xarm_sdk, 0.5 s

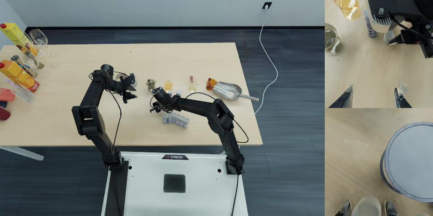R 360 88 19, 47 28 -84, 51 -86 -1, 37. L 355 224 149, 17 -66 -73, -97 -26 1, 43. Camera -159 45 957, 47 3 -88, 3 -100 -1
right.set_servo_cartesian([359.8, 87.8, 18.7, -179.5, -33.2, 30.4])
right.set_gripper_position(354)
left.set_servo_cartesian([354.5, 224.5, 149.1, 179.1, -42.8, -74.4])
left.set_gripper_position(418)

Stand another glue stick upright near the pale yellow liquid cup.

right.set_servo_cartesian([356.5, 85.4, 60.2, -180.2, -33.5, 30.8])
right.set_gripper_position(358)
left.set_servo_cartesian([353.6, 226.6, 145.0, 178.5, -41.8, -74.0])
left.set_gripper_position(422)
